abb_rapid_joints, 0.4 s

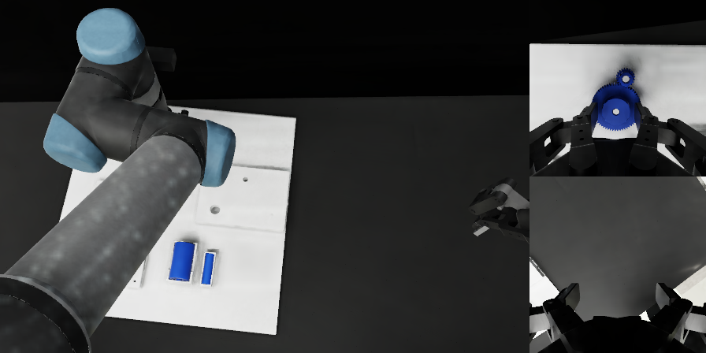R joints -203 -116 115 -90 -91 17, 337 -254 309, 1 -2 -100, -65 -76 1, 85. L joints -197 -62 103 -131 -90 -10, 612 203 37, 0 0 -100, -12 -99 0, 43. Camera 224 19 848, 36 -1 -93, -2 -100 0
T_ROB_R: MoveAbsJ [-203.4,-115.9,115.0,-90.2,-91.0,17.4], vmax, fine, tool0;
T_ROB_R: g_MoveTo 85.0;
T_ROB_L: MoveAbsJ [-197.2,-61.6,102.6,-131.0,-90.0,-10.2], vmax, fine, tool0;
T_ROB_L: g_MoveTo 42.8;

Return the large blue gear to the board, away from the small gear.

T_ROB_L: MoveAbsJ [-197.1,-61.7,102.3,-130.4,-90.1,-10.1], vmax, fine, tool0;
T_ROB_L: g_MoveTo 0.0;
